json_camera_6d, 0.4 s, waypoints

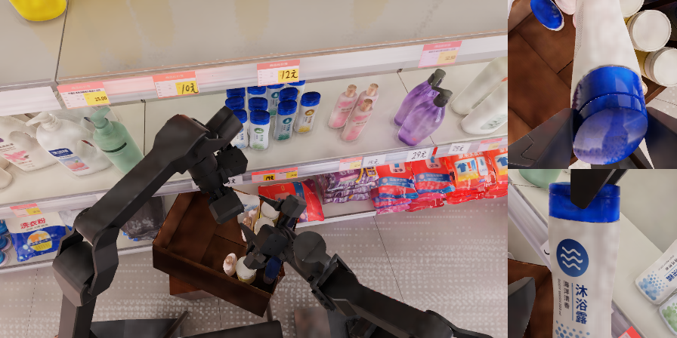R 0 101 682, -66 -53 53, 54 -83 -17, 78. L -79 61 686, 15 48 86, 48 73 -49, 30. Camera 781, 1 -45 -89
{"right": {"position": [0.000, 0.101, 0.682], "rotation": [-0.526, -0.172, -0.833, 0.536, -0.828, -0.168], "gripper": 0.078}, "left": {"position": [-0.079, 0.061, 0.686], "rotation": [0.862, -0.491, 0.123, 0.483, 0.726, -0.490], "gripper": 0.030}}

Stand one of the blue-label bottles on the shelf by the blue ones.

{"right": {"position": [-0.007, 0.105, 0.682], "rotation": [-0.539, -0.146, -0.829, 0.507, -0.843, -0.181], "gripper": 0.079}, "left": {"position": [-0.076, 0.059, 0.673], "rotation": [0.725, -0.664, 0.185, 0.651, 0.571, -0.500], "gripper": 0.018}}
